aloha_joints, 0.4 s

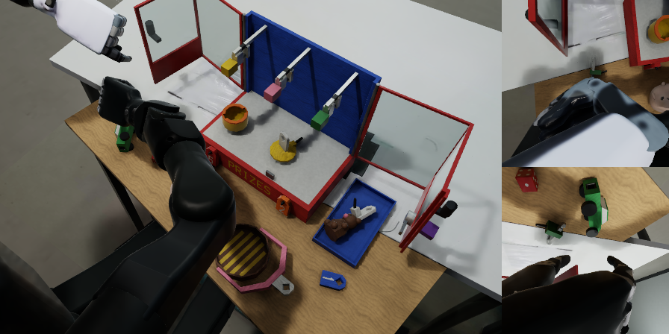R joints -82 6 84 40 -65 -17 -18, 423 275 106, 44 37 -82, -54 84 9, 51, tips -22 99 166, -25 168 181, -27 98 112, -47 103 114, -63 103 107. L joints -111 74 -132 7 55 -19 54, 460 288 233, 26 -4 -97, -8 -100 2, 31, tips 48 108 158, 49 163 163, 42 111 102, 62 113 95, 78 117 89. Camera 156 -340 821, 40 37 -84, 68 -74 0
[-1.935, 1.289, -2.309, 0.122, 0.954, -0.339, 0.949, 0.42, 0.048, 0.108, 0.158, 0.049, 0.163, 0.163, 0.042, 0.111, 0.102, 0.062, 0.113, 0.095, 0.078, 0.117, 0.089, -1.440, 0.101, 1.464, 0.704, -1.139, -0.300, -0.309, 0.72, -0.022, 0.099, 0.166, -0.025, 0.168, 0.181, -0.027, 0.098, 0.112, -0.047, 0.103, 0.114, -0.063, 0.103, 0.107]

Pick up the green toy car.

[-1.935, 1.289, -2.310, 0.122, 0.954, -0.339, 0.949, 0.38, 0.048, 0.109, 0.158, 0.049, 0.163, 0.163, 0.042, 0.111, 0.102, 0.062, 0.113, 0.095, 0.078, 0.117, 0.089, -1.476, 0.116, 1.529, 0.716, -1.083, -0.278, -0.333, 0.79, -0.022, 0.100, 0.166, -0.025, 0.168, 0.181, -0.027, 0.098, 0.112, -0.047, 0.103, 0.114, -0.063, 0.103, 0.107]
